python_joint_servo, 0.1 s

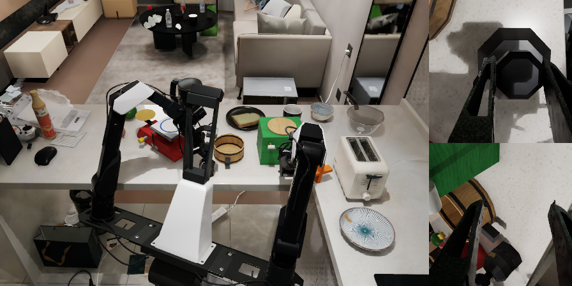R joints 11 84 -43 -11 16 77, 363 -219 101, 51 43 -75, -70 -29 -65, 44. L joints -40 99 -69 20 -4 39, 311 65 96, 14 -49 -86, -96 -27 0, 30. Camera -623 -373 1003, 71 31 -63, 39 -92 -1
right.servo_j([0.194, 1.472, -0.742, -0.198, 0.286, 1.348])
right.gripper.move(0.044)
left.servo_j([-0.696, 1.720, -1.211, 0.347, -0.063, 0.676])
left.gripper.move(0.030)

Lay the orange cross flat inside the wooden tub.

right.servo_j([0.049, 1.461, -0.691, -0.243, 0.431, 1.451])
right.gripper.move(0.045)
left.servo_j([-0.736, 1.690, -1.133, 0.260, 0.033, 0.509])
left.gripper.move(0.001)
